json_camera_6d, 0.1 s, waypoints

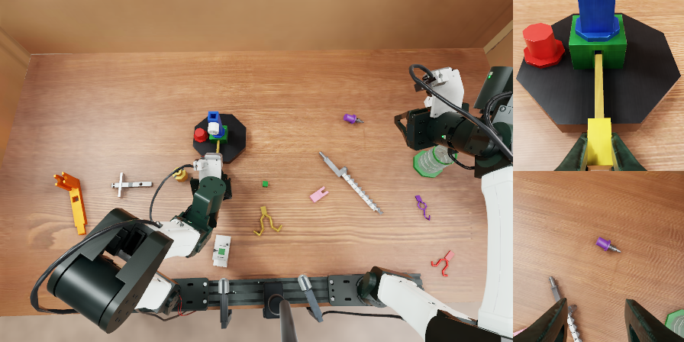R 309 -108 573, -17 -36 92, 97 -24 8, 37. L -112 -9 784, 3 -66 75, 100 2 -2, 14. Camera 785, -1 -32 -95
{"right": {"position": [0.309, -0.108, 0.573], "rotation": [-0.192, -0.901, -0.388, 0.967, -0.242, 0.083], "gripper": 0.037}, "left": {"position": [-0.112, -0.009, 0.784], "rotation": [0.001, -0.755, -0.656, 0.999, 0.023, -0.025], "gripper": 0.014}}

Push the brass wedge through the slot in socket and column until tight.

{"right": {"position": [0.309, -0.108, 0.572], "rotation": [-0.192, -0.900, -0.391, 0.967, -0.241, 0.079], "gripper": 0.037}, "left": {"position": [-0.112, -0.014, 0.785], "rotation": [-0.005, -0.755, -0.656, 0.999, 0.019, -0.030], "gripper": 0.001}}
